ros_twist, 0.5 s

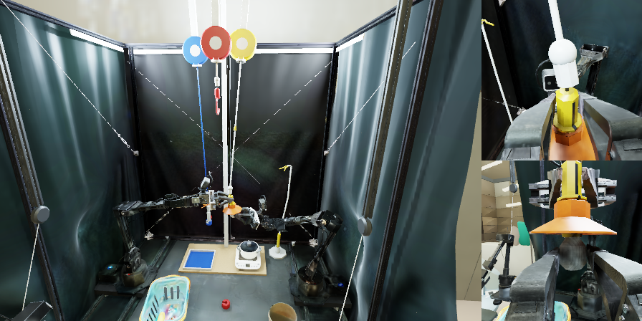R 39 -75 442, -31 84 45, 94 33 3, 29. L 34 -58 527, 21 -98 5, -98 -21 0, 20. Camera -999 -168 1026, 96 6 -28, 6 -100 1

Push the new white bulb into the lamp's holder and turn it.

right_twist: {linear: {x: -0.001, y: 0.001, z: -0.016}, angular: {x: 0.00, y: 0.01, z: -0.13}}
right_gripper: {position: 0.000}
left_twist: {linear: {x: 0.000, y: 0.000, z: -0.001}, angular: {x: 0.00, y: 0.00, z: 0.00}}
left_gripper: {position: 0.000}
